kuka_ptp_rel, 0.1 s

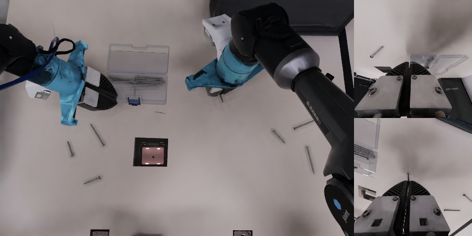R joints 21 114 -87 7 64 1, 363 -107 42, 2 12 -99, 33 -94 -11, 2. L joints -6 112 -73 -38 60 -71, 349 121 27, -4 -52 -85, 100 -4 -1, 2. Camera 119 -29 692, 27 1 -96, 0 -100 -1

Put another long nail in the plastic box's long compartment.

R: PTP_REL {A1 0.80, A2 0.52, A3 -1.32, A4 0.93, A5 -0.01, A6 -3.32}
R: GRIP(0.0)
L: GRIP(0.0)
